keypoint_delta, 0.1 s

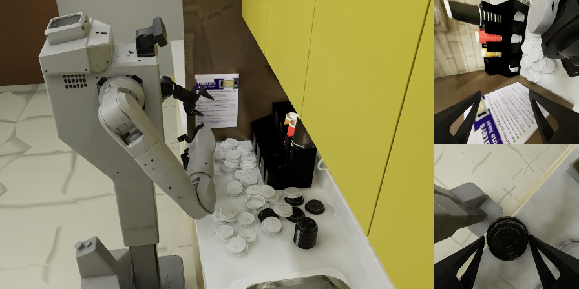R -121 1272 1717, -29 92 25, 64 -1 77, 80. L -49 1004 1771, 83 55 12, -54 84 -7, 88. Camera 1305, 0 56 83, 100 0 0

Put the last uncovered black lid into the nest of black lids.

R499501498494500493507500508 L500500500498504500503496500
